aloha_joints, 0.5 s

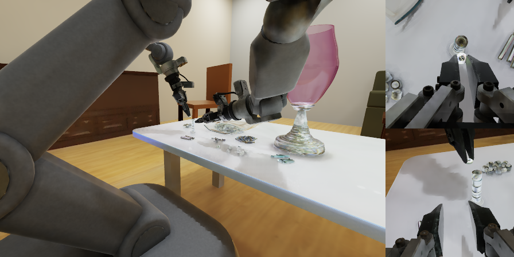R joints -63 66 -5 71 3 24 -53, 248 59 73, 0 94 -34, 100 0 0, 28. L joints 13 -29 78 -111 -49 24 -8, 275 152 87, 21 -37 -91, -87 -50 0, 10. Camera -287 -452 217, 68 70 -23, 72 -70 0
[0.219, -0.502, 1.355, -1.930, -0.863, 0.427, -0.140, 0.12, -1.106, 1.147, -0.086, 1.241, 0.048, 0.419, -0.918, 0.32]

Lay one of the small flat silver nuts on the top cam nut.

[0.215, -0.524, 1.354, -1.922, -0.878, 0.436, -0.150, 0.06, -1.104, 1.149, -0.089, 1.239, 0.046, 0.419, -0.914, 0.33]
